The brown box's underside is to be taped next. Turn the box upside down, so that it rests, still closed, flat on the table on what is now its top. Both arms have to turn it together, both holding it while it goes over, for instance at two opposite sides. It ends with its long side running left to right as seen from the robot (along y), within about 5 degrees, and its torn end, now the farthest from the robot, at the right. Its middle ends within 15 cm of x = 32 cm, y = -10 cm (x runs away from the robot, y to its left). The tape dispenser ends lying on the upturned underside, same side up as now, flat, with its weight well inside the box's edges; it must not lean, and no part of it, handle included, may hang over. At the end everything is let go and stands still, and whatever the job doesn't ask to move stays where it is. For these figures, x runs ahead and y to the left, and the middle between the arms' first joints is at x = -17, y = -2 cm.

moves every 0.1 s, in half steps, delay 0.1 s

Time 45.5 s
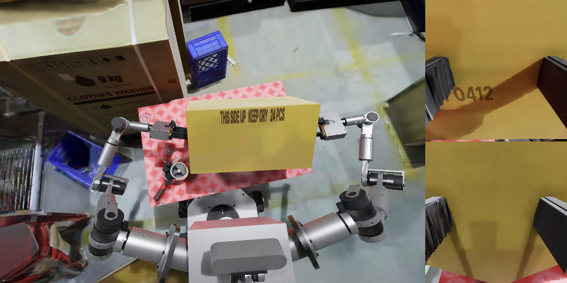C573 R601720330403521489495528596071e665715269 L469720325599514490505418442072e371718266

R496490502463504510500 L504492496464490492500
R494492500465506510500 L504494496464492494500
R496494500465506510500 L504494498464490494500
R496496500465506508500 L504496498464488494500
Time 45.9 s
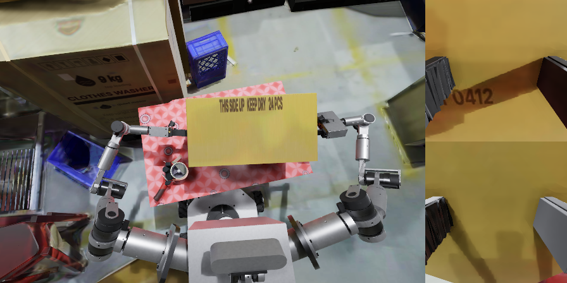C573 R600719330401510489496553585071e663716269 L469719325600506496504406467072e370720262

R494496500465506508500 L504498496464488494500
R494496500465508508500 L504498496464490496500e494512474
R496498500465510508500 L504500494464490498500e494510474
R498500498463510508500 L504498496464488498500
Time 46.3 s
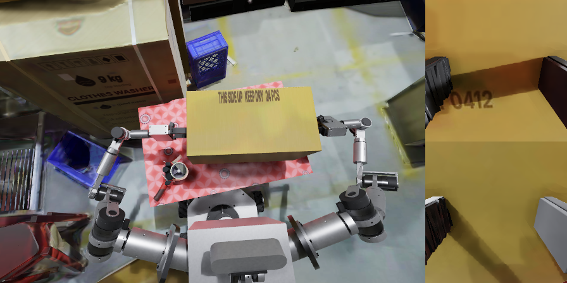C573 R600717331400501495497576565071e662719266 L469718325600502505502400498072e367721256

R498502498464508506500 L502500496464488498500
R498502498466508504500 L502502494466490498500
R500502498466510504500 L502504494466490500500
R500504498466512504500 L502504494466490502500
